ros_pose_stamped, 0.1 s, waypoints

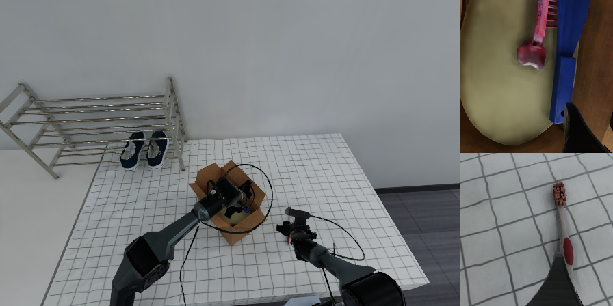R 303 -288 64, 63 -18 -76, -26 -97 1, 47. L 351 -81 189, 38 -29 -88, 67 -58 47, 32. Camera -73 -9 926, 67 -3 -74, -4 -100 1
right_pose: {position: {x: 0.3033, y: -0.2883, z: 0.0643}, orientation: {x: 0.929, y: -0.119, z: 0.346, w: 0.052}}
right_gripper: {position: 0.0472}
left_pose: {position: {x: 0.3508, y: -0.0807, z: 0.1893}, orientation: {x: 0.881, y: 0.406, z: 0.114, w: 0.216}}
left_gripper: {position: 0.0319}

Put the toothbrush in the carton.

right_pose: {position: {x: 0.3029, y: -0.2883, z: 0.0645}, orientation: {x: 0.928, y: -0.116, z: 0.350, w: 0.052}}
right_gripper: {position: 0.0477}
left_pose: {position: {x: 0.3505, y: -0.0801, z: 0.1920}, orientation: {x: 0.879, y: 0.408, z: 0.115, w: 0.218}}
left_gripper: {position: 0.0330}
